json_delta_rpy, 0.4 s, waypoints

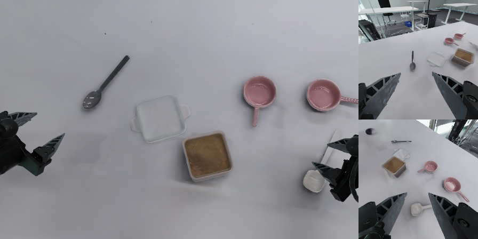R 357 -317 157, 39 49 -78, 79 -61 2, 46. L 356 216 158, 67 -40 -62, -51 -86 0, 70. Camera 127 -64 978, 32 3 -95, 10 -99 0

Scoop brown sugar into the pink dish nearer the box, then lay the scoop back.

{"right": {"position": {"x": 9.9, "y": -14.3, "z": -26.2}, "rotation": {"roll": -12.2, "pitch": 8.0, "yaw": 33.8}, "grip": 0.49}, "left": {"position": {"x": 8.1, "y": -79.9, "z": -23.2}, "rotation": {"roll": 1.8, "pitch": 2.1, "yaw": -16.8}, "grip": 0.66}}
